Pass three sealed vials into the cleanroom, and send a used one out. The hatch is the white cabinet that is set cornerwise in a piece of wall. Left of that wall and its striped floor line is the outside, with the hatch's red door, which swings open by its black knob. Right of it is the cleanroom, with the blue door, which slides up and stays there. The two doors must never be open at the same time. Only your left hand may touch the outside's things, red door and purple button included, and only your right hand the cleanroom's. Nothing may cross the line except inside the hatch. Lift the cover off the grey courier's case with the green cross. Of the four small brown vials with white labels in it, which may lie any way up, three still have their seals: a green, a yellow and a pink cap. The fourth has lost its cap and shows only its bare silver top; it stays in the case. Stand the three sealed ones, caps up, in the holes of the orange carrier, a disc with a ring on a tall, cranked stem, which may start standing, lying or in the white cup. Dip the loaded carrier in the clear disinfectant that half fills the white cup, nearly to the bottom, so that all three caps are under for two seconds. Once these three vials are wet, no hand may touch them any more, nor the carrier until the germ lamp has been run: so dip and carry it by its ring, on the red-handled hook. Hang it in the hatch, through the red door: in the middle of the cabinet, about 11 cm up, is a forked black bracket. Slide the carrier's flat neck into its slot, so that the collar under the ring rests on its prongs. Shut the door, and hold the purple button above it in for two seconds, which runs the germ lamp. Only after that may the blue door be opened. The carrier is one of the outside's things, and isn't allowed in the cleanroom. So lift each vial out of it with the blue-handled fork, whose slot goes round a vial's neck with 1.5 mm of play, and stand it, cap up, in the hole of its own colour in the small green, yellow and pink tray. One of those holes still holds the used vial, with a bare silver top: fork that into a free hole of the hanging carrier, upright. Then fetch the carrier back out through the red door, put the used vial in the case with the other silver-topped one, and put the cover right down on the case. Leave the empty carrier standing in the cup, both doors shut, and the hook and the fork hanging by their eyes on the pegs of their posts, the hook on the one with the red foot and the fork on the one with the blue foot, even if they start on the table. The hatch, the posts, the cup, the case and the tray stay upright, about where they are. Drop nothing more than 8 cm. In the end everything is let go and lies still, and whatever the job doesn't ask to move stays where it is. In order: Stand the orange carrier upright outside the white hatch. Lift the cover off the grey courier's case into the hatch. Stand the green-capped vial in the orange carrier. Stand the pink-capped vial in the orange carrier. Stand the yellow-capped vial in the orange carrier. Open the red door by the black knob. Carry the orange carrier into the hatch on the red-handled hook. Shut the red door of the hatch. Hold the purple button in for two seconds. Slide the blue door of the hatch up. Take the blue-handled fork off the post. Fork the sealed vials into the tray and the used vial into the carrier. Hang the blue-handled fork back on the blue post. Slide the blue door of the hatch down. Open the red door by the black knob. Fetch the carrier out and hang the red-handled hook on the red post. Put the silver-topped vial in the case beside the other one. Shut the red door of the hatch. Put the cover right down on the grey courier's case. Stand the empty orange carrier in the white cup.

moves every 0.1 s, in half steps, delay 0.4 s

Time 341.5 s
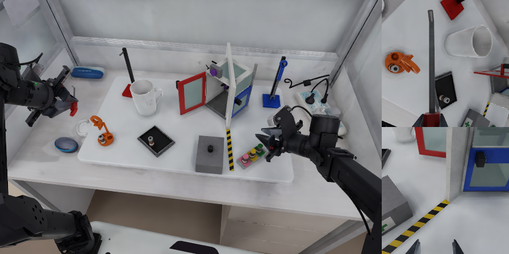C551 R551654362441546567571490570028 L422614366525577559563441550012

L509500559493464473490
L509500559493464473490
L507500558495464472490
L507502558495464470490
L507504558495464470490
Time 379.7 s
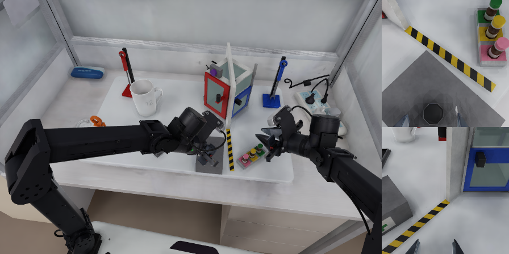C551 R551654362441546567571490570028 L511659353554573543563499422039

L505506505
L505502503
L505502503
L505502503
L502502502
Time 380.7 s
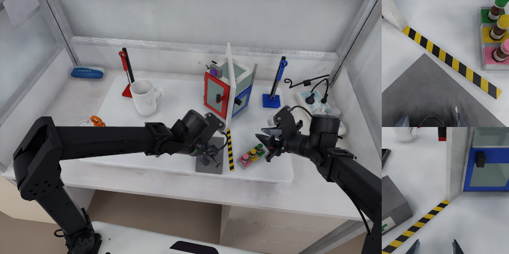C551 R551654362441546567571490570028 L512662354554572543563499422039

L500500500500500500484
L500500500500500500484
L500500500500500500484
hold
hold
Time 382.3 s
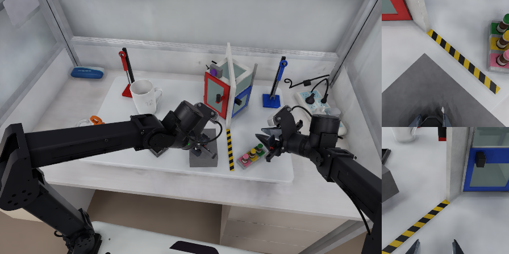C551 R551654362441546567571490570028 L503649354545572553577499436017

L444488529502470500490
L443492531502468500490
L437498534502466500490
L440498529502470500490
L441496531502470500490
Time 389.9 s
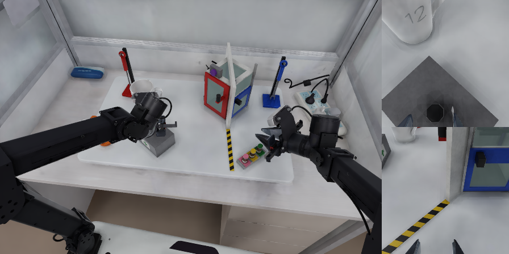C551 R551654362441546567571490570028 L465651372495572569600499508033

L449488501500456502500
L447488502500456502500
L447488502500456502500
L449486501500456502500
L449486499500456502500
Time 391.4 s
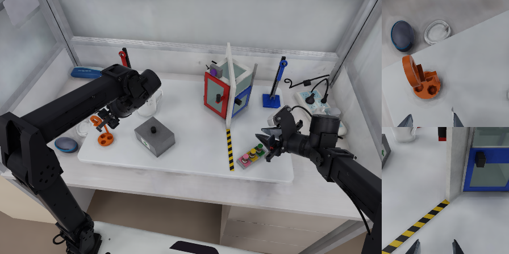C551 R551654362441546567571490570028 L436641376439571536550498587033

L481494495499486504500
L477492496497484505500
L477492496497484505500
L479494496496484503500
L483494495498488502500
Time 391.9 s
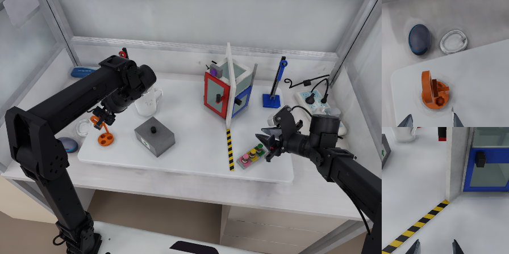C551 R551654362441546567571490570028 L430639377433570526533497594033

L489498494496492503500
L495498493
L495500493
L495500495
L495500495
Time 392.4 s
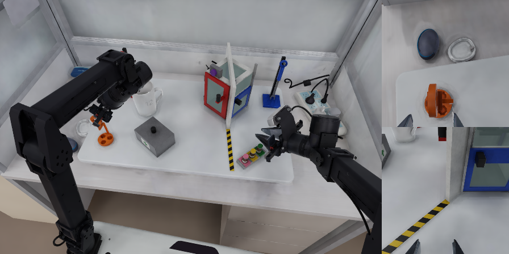C551 R551654362441546567571490570028 L427638378431569519524497597033

L495500495
L497500496
hold
hold
hold
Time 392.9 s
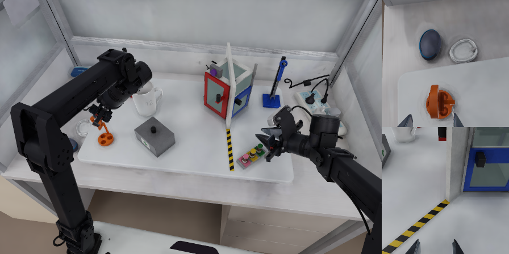C551 R551654362441546567571490570028 L426638377430569518523498597033

hold
L490514502500500500495
L484528503500500500495
L487526506
L489518508
L491516506
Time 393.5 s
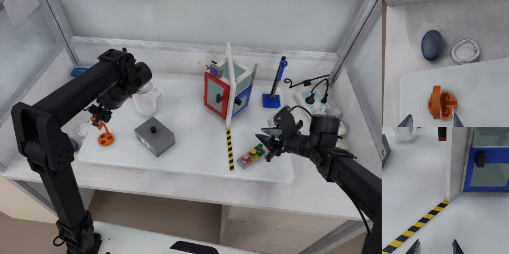C551 R551654362441546567571490570028 L426639377430569517523499597032

L491514504
L493510505
L493508505
L492510503
L492510503
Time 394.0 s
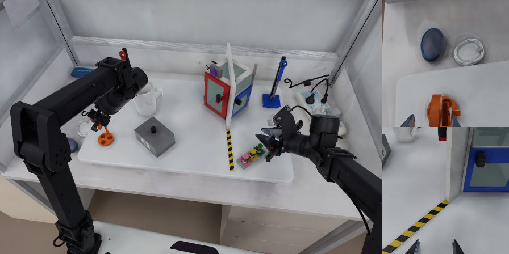C551 R551654362441546567571490570028 L422645377429569516521500598029

L495508505
L497502505
hold
hold
hold
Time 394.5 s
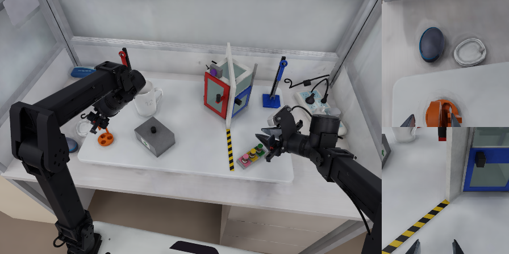C551 R551654362441546567571490570028 L421648378430569516522499598029

hold
L498498500502502502471
L498498500502502502471
L500498500500500502485
L500500500500500500493
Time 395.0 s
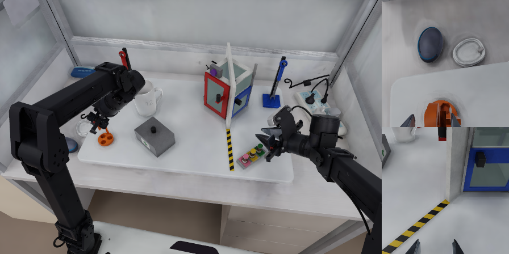C551 R551654362441546567571490570028 L421648378430569517522499598029

L500500500500500500493
L500500500500500500493
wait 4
L503462506500506500493
L508422509500512500493
L518412519498526502493
L525424524496538503493
L532434531496544503493
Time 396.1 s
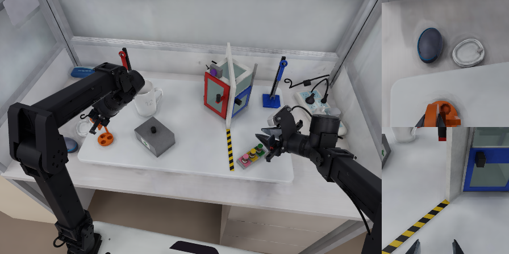C551 R551654362441546567571490570028 L421647378430569518523498597007

L533432535498544502493
L535432538498546502493
L535434538498546500493
L540440539498546498493
L544446541498548498493
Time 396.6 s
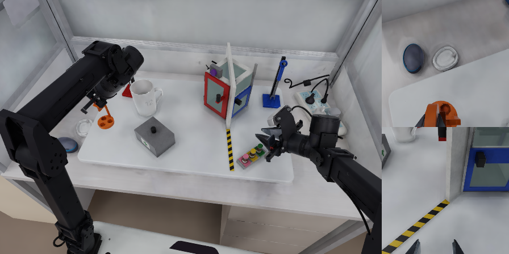C551 R551654362441546567571490570028 L426629384436568534545498589008

L549460546498548498493
L552466549498548498493
L555480555498548500493
L557490557500548500493
L558502559500544498493
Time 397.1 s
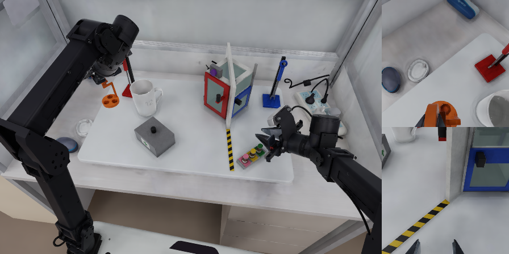C551 R551654362441546567571490570028 L435612393452568556575499566008

L552506553501540496493
L545506545501534496493
L530500529504520497493
L527502526504516497493
L527500526503518495493
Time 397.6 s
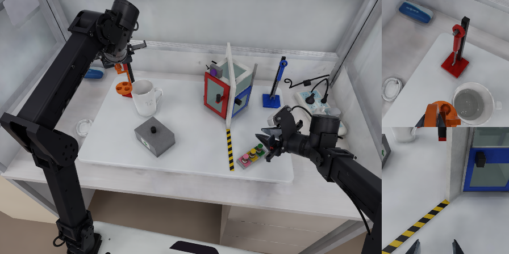C551 R551654362441546567571490570028 L445611404472569567593501537008

L531502527503518495493
L527500524503516495493
L522498522503514495493
L522496520505512493493
L522498520505512495493
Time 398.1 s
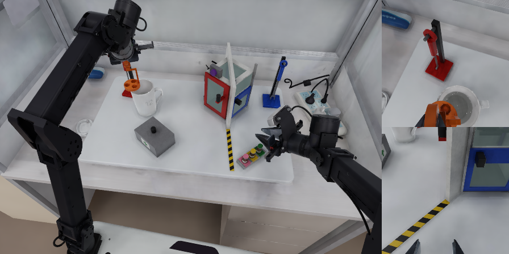C551 R551654362441546567571490570028 L450612408480569569597501526008

L522498518503512495493
L519500517503510495493
L514498512503508495493
L512494508503506495493
L511494506503504493493
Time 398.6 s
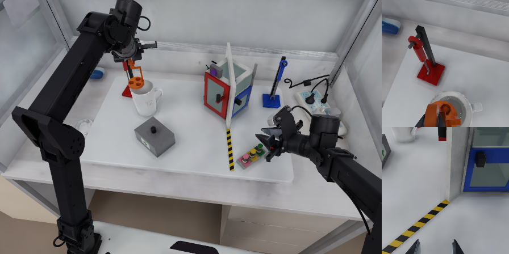C551 R551654362441546567571490570028 L453613411486569571598501518008

L511494506503504493493
L511496506503504495493
L507494507
L505496503
hold
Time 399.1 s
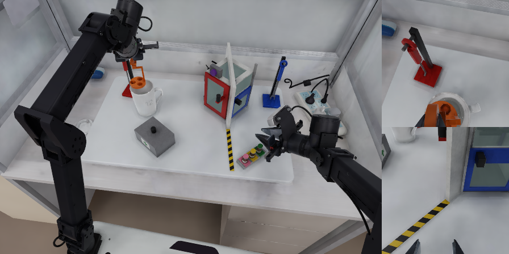C551 R551654362441546567571490570028 L453614412488569571599501516008

hold
hold
hold
hold
L502520502498498500493
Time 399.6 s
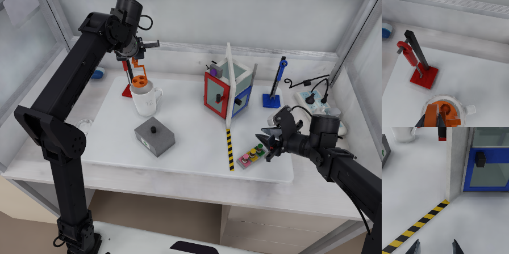C551 R551654362441546567571490570028 L454613412490568572599499515008

L504540501
L502556502
L501556504
L501554506506496499493
L499556506506496499493
L499552504506496499493
L499542506506496497493
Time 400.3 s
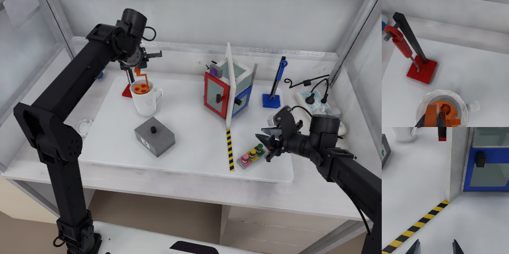C551 R551654362441546567571490570028 L455623412489571570599501514008

L499530506506496499493
L497522505
L496516503
L496512503
L496510503
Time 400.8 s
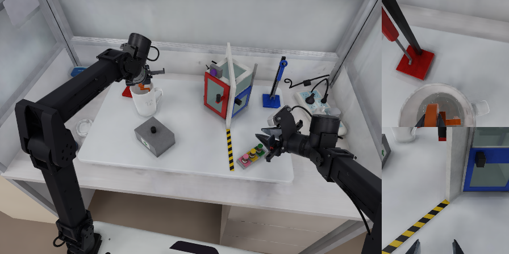C551 R551654362441546567571490570028 L455638412489570570599501515008

L496504501
L496504501
L496506501
L496508501
L496506501
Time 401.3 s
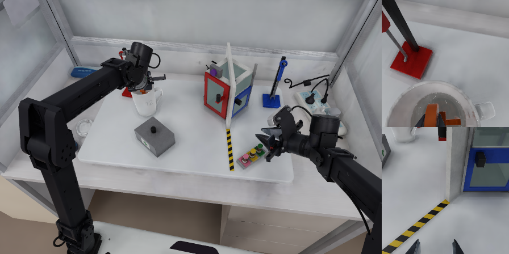C551 R551654362441546567571490570028 L455644413489570571599500515008

L496500501
L496498499
L496498499
L496498499
L496498501
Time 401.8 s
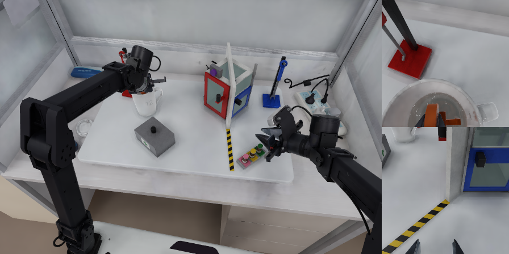C551 R551654362441546567571490570028 L455646413489569571599500515008

L496498501
L496498499
L496498499
hold
hold
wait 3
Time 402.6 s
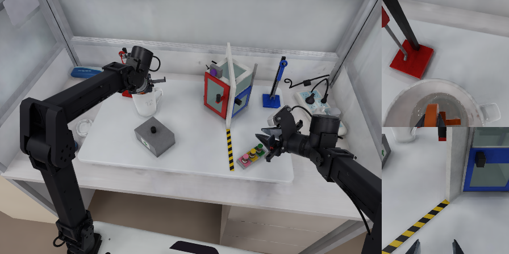C551 R551654362441546567571490570028 L455646413488569571599500516008

hold
hold
L500500500500502498521
L500500500500502498521
L504500501500502498515
L504502501
L504502501
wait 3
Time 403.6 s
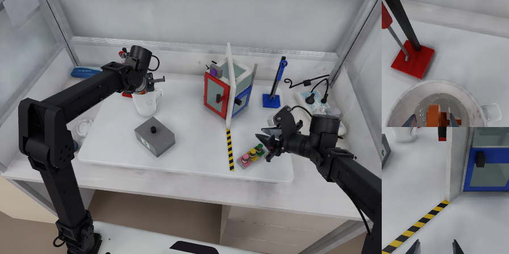C551 R551654362441546567571490570028 L454646413488569572599500516027

hold
L502476489
L502452477
L493456450
L481470430
L478490437
L476500437
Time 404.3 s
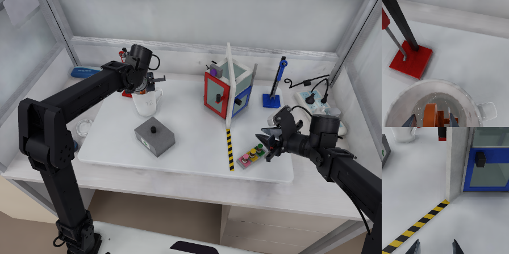C551 R551654362441546567571490570028 L456642411490569572599499515027

L475504431
L476502433
L482500459
L484502466
L485504464
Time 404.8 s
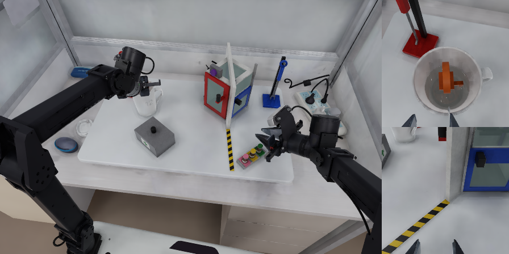C551 R551654362441546567571490570028 L452638396490569572599499515027

L485504462
L486504470
L487504476
L488504478
L488504480
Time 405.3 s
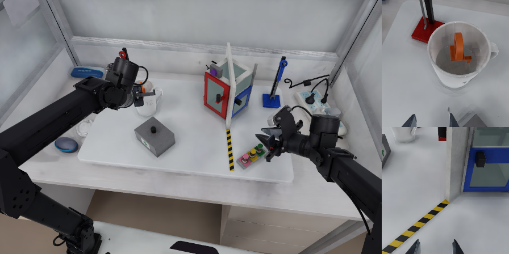C551 R551654362441546567571490570028 L450637388491568572599498515027

L488504480
L489506482
L489506482
L492504487
L493504493
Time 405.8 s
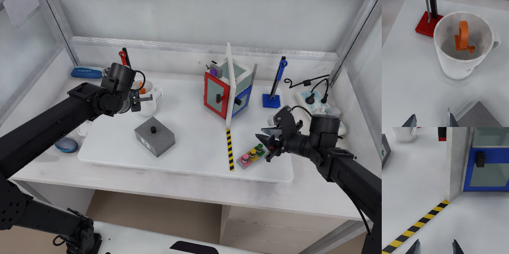C551 R551654362441546567571490570028 L449637383491568573599498515027

L493504495
L493504497
L493504497
L493504495
L493504497
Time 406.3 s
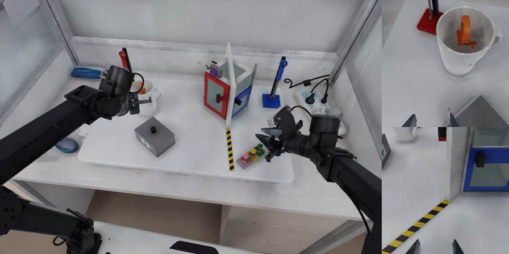C551 R551654362441546567571490570028 L448637381491568572599498515027

L496502499
hold
hold
hold
hold
hold
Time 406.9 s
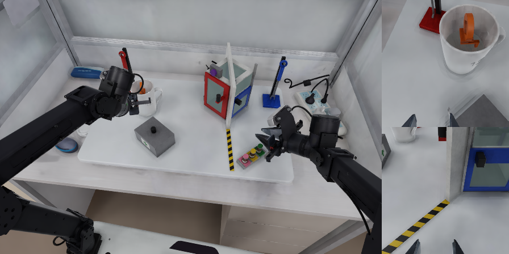C551 R551654362441546567571490570028 L447638381489569572599499516027

hold
hold
hold
hold
hold
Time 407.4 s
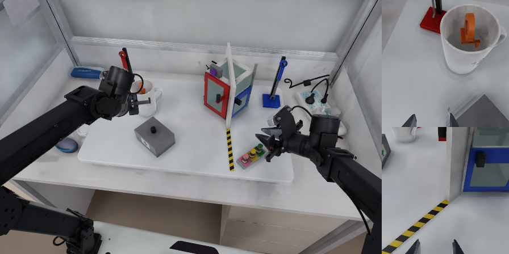C551 R551654362441546567571490570028 L447638381489569572599499516027

hold
hold
hold
hold
hold
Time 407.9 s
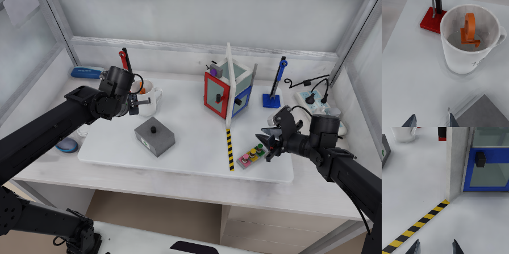C551 R551654362441546567571490570028 L447638381489569572599499516027

done
